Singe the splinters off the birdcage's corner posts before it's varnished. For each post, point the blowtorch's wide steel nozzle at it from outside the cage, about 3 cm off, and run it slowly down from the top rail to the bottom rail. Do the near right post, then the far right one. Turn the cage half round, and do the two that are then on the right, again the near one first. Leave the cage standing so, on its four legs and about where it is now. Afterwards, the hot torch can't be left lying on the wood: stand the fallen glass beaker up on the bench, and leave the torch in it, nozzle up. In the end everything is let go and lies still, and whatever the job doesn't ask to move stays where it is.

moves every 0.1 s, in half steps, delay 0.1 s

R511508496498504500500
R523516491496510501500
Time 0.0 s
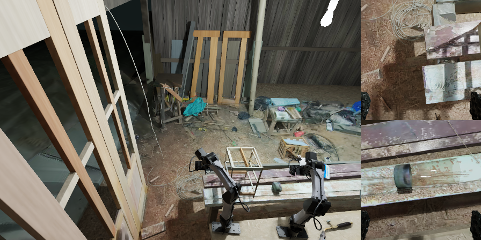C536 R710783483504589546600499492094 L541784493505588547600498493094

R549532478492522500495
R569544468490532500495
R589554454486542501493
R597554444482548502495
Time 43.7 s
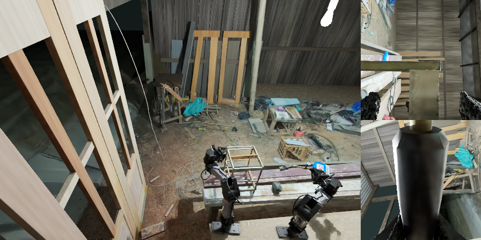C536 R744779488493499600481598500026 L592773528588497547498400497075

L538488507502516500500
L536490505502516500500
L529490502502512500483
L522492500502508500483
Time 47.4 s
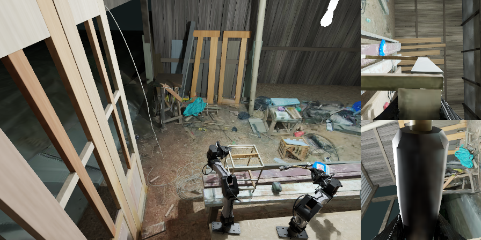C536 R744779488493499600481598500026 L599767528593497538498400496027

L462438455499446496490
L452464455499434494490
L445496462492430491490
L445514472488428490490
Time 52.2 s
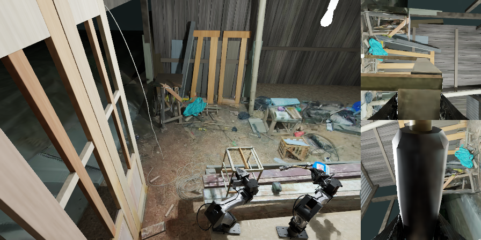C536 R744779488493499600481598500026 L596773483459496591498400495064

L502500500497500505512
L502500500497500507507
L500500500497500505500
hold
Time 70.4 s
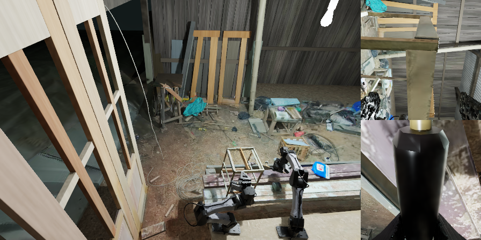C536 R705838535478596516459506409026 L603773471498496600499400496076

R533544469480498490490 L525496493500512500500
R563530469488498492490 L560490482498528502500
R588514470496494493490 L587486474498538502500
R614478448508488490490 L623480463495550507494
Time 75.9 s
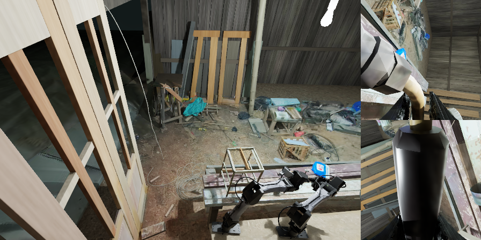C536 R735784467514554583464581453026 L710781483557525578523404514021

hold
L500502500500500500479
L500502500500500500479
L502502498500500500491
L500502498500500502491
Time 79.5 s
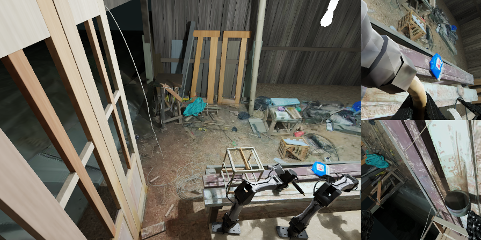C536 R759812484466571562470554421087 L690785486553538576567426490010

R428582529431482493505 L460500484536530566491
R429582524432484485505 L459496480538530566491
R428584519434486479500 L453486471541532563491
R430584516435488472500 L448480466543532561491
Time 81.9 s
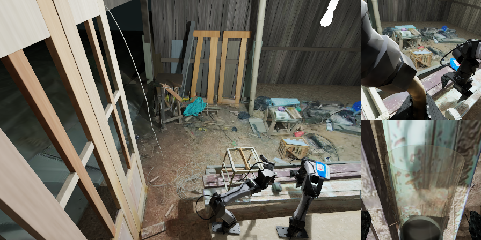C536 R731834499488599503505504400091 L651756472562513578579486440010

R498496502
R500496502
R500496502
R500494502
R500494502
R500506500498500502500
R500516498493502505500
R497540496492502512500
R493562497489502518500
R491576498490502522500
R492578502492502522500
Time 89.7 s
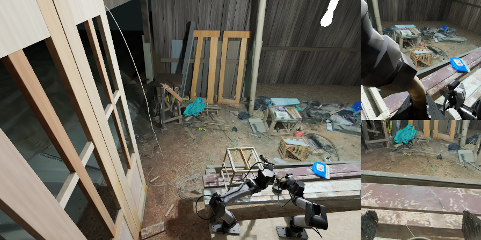C536 R699819500487524596599498514079 L651756472562513578579486440010

R500508498
R500508498
R500508498
R500508498
R500508498
R500506498
R500506498
R500506498
R500506498
R500506498
R500506498
R500506498
R500506498
R500506498
R500506498
R500506498498500500516
R500506498498500500516
R500506498498500500515
R506462511514502497500
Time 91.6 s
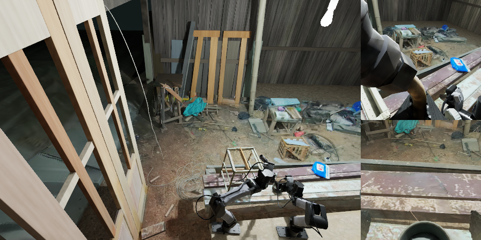C536 R698827497485534593599503515092 L651756472562513578579486440010

R509428523527502493500
R509426525529502492500
R511422506527502493500
R514422487525502493500
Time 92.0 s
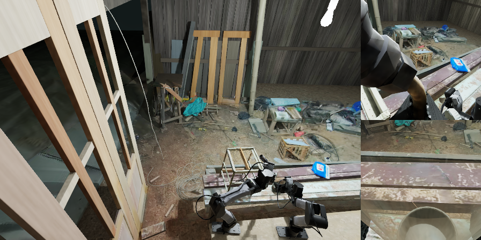C536 R698828497485535593599503514093 L651756472562513578579486440010

R516428458521500494500 L514494507
R516452436511500496500 L527492515498500502491
R512482418505494495500 L564482536
R504508409499486494500 L594468552499500504491
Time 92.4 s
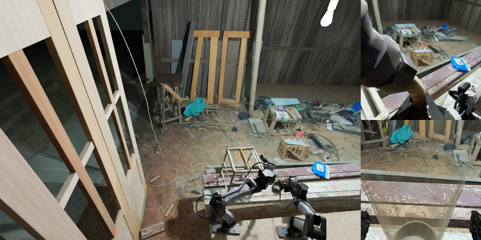C536 R702813489491521597599495510093 L654757474561516577579487440010

R498524409501474484500 L612452571500498500491
R486524411507464472500 L616444579500498498491
R470512424515456464500 L611444588503498495491
R458498435522452459500 L608448592503496493491
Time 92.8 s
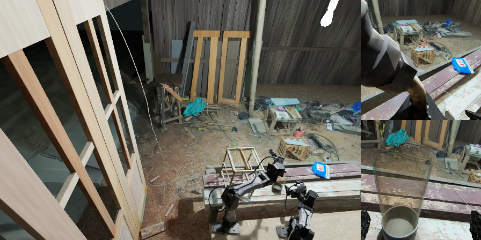C536 R708812476491517598597481512093 L673753486559518579581488442010

R452490453523454463500 L600458590505498493491
R456492462520460469500 L597464589505500493491
R460500475513468481500 L575474569505502495491
R468506484506476491500 L555478550505502495491
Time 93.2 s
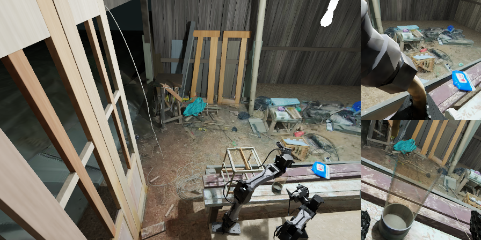C536 R705809470479509597589461523093 L690749501557515581582485445010

R475510489504484497500 L527482525
R482510491500488502500 L511480512
R489510494501492504500 L504478507
R491510494499494504500 L501480506
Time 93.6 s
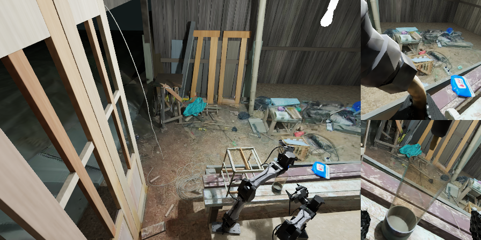C536 R703809469474509596586458527093 L693749503557515581582485444010

R493510495499496504500 L501480506
R495508497 L502484508
R498508498 L502488508
R500504498 L503498505
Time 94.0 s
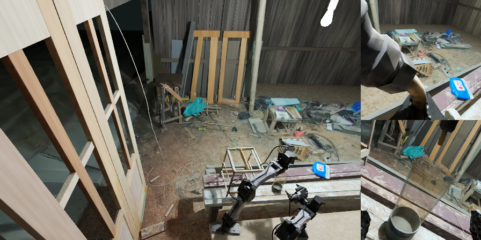C536 R702810469472508596586459529093 L692747504558513581581484444010

L505506503
L506508501
L504506499
hold
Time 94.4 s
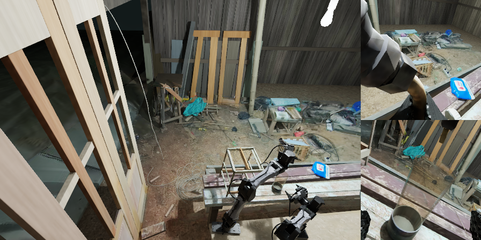C536 R702811468472509596587460529093 L693747504558513580581486444010

L498494498
L498494498
L498494498
L498494498
L498494498
L504510497
L509526496
L515552495
L517576493
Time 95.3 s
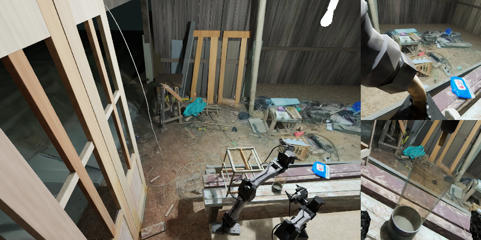C536 R702810468472509596587460529093 L694751505558514580581486443010

L511582492
L500560488504500491491
L494532483509500484491
L492510481512500477491
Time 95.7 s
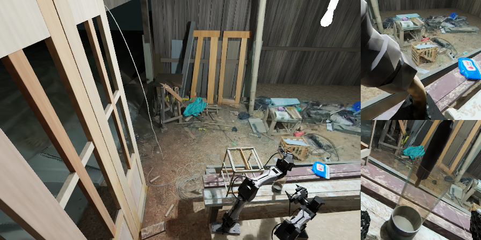C536 R702810468472509596587460529093 L697773506557524579582491444010

L492504479511500475491
L494508481512500477491
L492514481510500480491
L490518482511498482491
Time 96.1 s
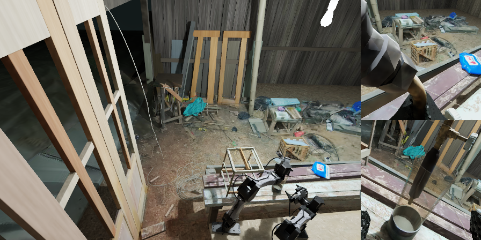C536 R702810468472509596587460529093 L698784506557522579582490443010

L487516484511498482491
L485512485509498482491
L485510487509498484491
L487508488509498486491
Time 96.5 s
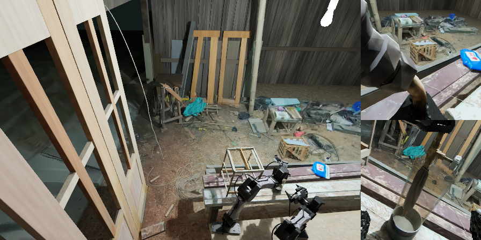C536 R702810468472509596587460529093 L697794505558520579581488443010

L490510490507498486491
L492514491508498488491
L494516491506498491491
L496522491505498493491
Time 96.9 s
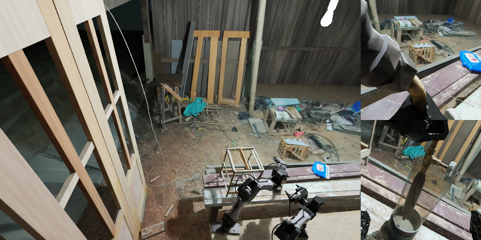C536 R702810468472509596587460529093 L696796505559516579581487443010

L496528493503498495491
L498536492
L498542492
L500546492
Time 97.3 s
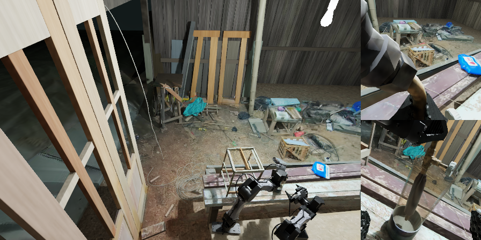C536 R702810468472509596587460529093 L696796505559513580581485443010

L498542492
L498534492
L498526492
L498524490
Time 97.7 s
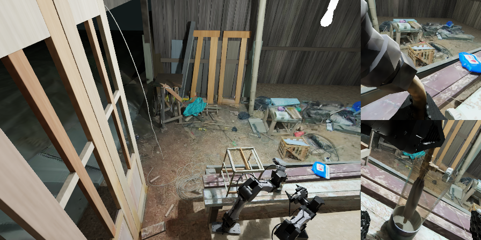C536 R702810468472509596587460529093 L697799505559514580581485443010

L496526491
L496526491
L496524493
L499514494
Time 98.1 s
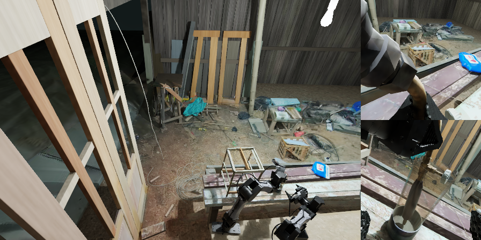C536 R702810468472509596587460529093 L696801504559514580581486443010

L500504498
hold
hold
hold
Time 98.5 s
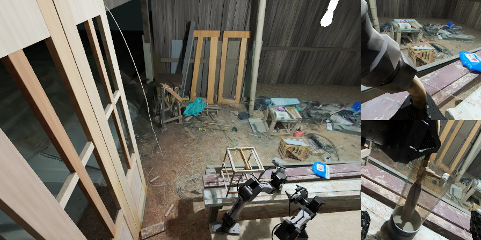C536 R702810468472509596587460529093 L696801504558513580581485443010

hold
hold
L500502500500500500540
L500502500500500500540
L500508500498500502529
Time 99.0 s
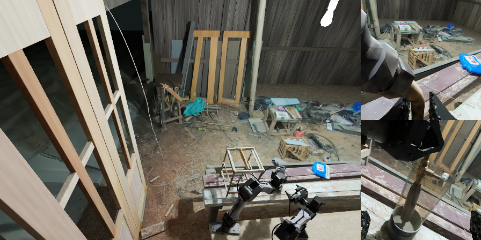C536 R702810468472509596587460529093 L696798504558508581581483443047

L500526498494502511500
L500530498494502511500
L500530498492502512500
L500530498494502511500
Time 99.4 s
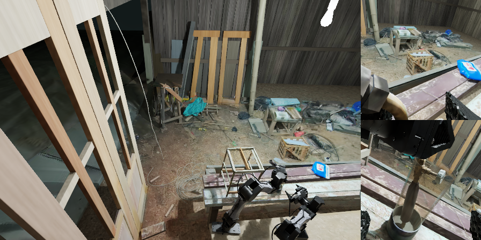C536 R702810468472509596587460529093 L696798504558508581581483443049

L489526484494502511500
L480520469494502509500
L460508443495502505523
L446484423496500499523
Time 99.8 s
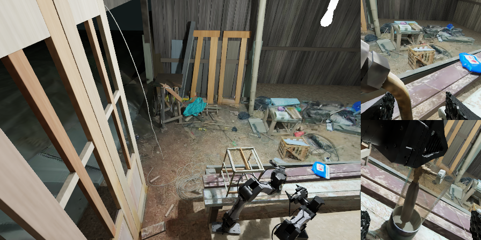C536 R702810468472509596587460529093 L695803502559513580581485443055

L443466428496498493530
L448462443498496490518
L464480473496496493509
L475500489496494499500
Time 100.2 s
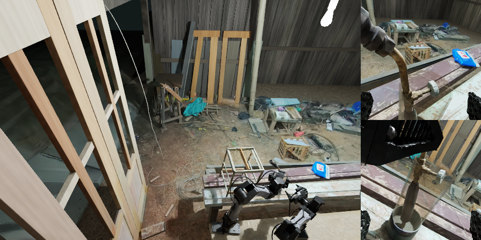C536 R702810468472509596587460529093 L689798490561512579579484441089

L485508499496496499500
L485508499496496501500
L487506498
L487504498
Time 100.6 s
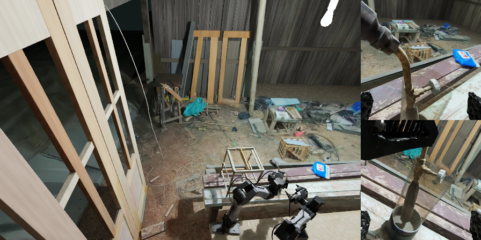C536 R702810468472509596587460529093 L688798490560512579580484442089

L489500498
L491496498
L496494499
L498496498
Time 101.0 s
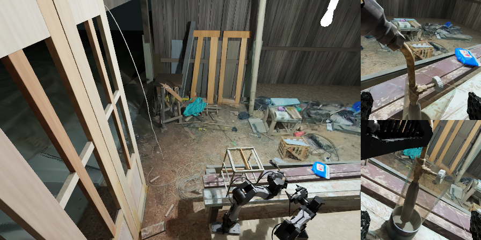C536 R702810468472509596587460529093 L686799490559513580580483443089

hold
hold
hold
hold
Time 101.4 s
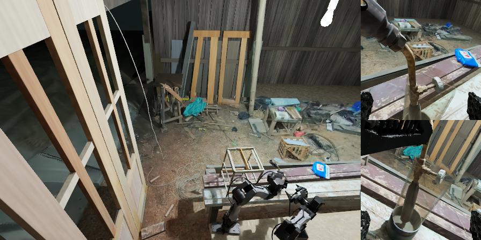C536 R702810468472509596587460529093 L686798490559513580581483443089

hold
hold
hold
hold
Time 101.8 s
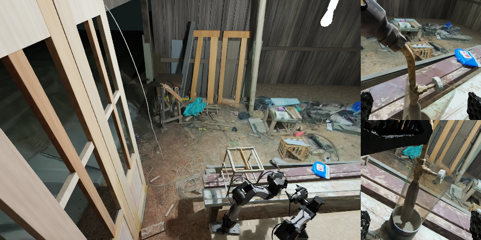C536 R702810468472509596587460529093 L686798490559513580581483443089

hold
hold
hold
hold
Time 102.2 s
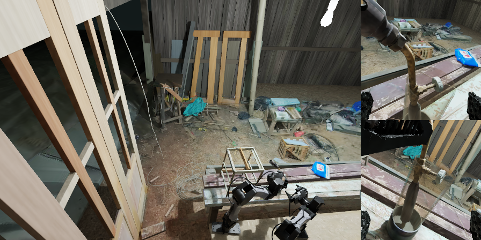C536 R702810468472509596587460529093 L686798490559513580581483443089

done
